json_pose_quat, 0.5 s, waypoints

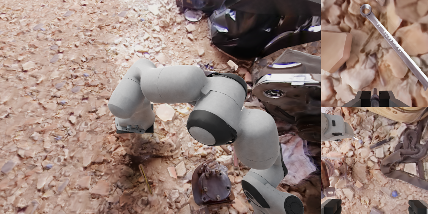R 333 -309 349, 2 -1 -100, 1 -100 1, 78. L 508 -107 40, -1 0 -100, 16 -99 0, 10. Camera 91 -18 927, 1 41 -91, 100 -3 0
{"right": {"position": [0.333, -0.309, 0.349], "rotation": [0.005, 1.000, 0.004, 0.008], "gripper": 0.078}, "left": {"position": [0.508, -0.107, 0.040], "rotation": [0.001, -0.997, -0.078, 0.003], "gripper": 0.010}}

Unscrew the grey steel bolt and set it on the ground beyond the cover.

{"left": {"position": [0.509, -0.109, 0.038], "rotation": [0.000, -0.996, -0.084, 0.000], "gripper": 0.000}}
